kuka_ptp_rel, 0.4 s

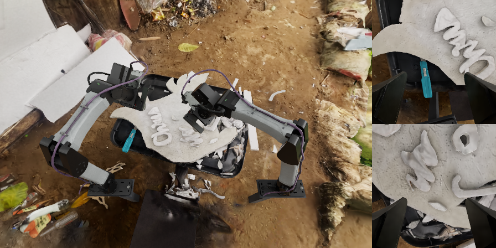R joints 55 112 107 -55 -2 -2, 261 -23 181, 26 43 -86, 84 -55 -1, 86. L joints -21 89 88 -58 -1 -1, 334 272 218, 49 -17 -86, -35 -94 -1, 85. Camera -150 19 961, 46 3 -89, 1 -100 -2

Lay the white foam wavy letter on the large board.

R: PTP_REL {A1 -0.20, A2 -0.25, A3 0.37, A4 -0.66, A5 0.05, A6 -0.26}
R: GRIP(87.0)
L: GRIP(85.7)
